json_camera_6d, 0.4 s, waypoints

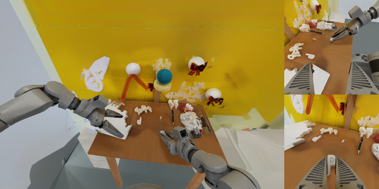R 132 238 689, -31 -2 95, 93 -22 30, 26. L -111 166 612, 69 51 52, 16 59 -79, 119. Base. Camera 646, 0 -81 -59
{"right": {"position": [0.132, 0.238, 0.689], "rotation": [-0.201, -0.975, -0.091, 0.930, -0.219, 0.296], "gripper": 0.026}, "left": {"position": [-0.111, 0.166, 0.612], "rotation": [0.707, -0.630, -0.321, 0.162, 0.586, -0.794], "gripper": 0.119}, "base": [0.000, 0.000, 0.000]}

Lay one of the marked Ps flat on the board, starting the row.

{"right": {"position": [0.131, 0.240, 0.689], "rotation": [-0.202, -0.975, -0.089, 0.929, -0.219, 0.299], "gripper": 0.018}, "left": {"position": [-0.112, 0.166, 0.613], "rotation": [0.708, -0.630, -0.320, 0.164, 0.587, -0.793], "gripper": 0.119}, "base": [0.000, 0.000, 0.000]}
